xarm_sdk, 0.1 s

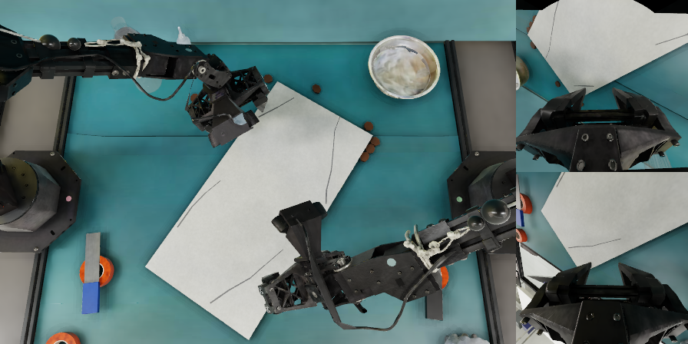R -152 -41 62, 2 37 -93, 40 -86 -33, 61. L 171 37 58, -4 -36 -93, -39 87 -32, 61. Camera -172 3 792, 29 1 -96, 0 -100 -1
right.set_servo_cartesian([-152.5, -41.0, 62.2, -160.6, -9.5, 21.4])
right.set_gripper_position(850)
left.set_servo_cartesian([170.9, 36.6, 58.3, -161.3, -10.0, -159.1])
left.set_gripper_position(850)

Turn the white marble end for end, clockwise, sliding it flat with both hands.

right.set_servo_cartesian([-123.3, -67.3, 61.2, -163.2, -9.4, 27.7])
left.set_servo_cartesian([143.6, 63.3, 59.8, -163.3, -9.9, -152.8])
